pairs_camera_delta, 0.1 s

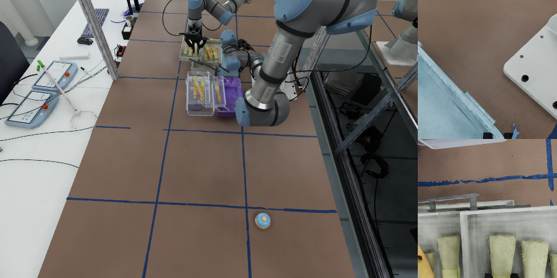R -81 -554 1441, -2 55 83, -99 -11 4, 21. L 188 -438 1444, 31 26 92, 67 63 -40, 16. Camera 1009, 2 -56 -83

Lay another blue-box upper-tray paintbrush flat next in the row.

R: position x=+1 y=-16 z=-18 rotation rx=+0.0 ry=+0.0 rz=+0.0 grip=-20 | L: position x=+0 y=+0 z=+0 grip=-16
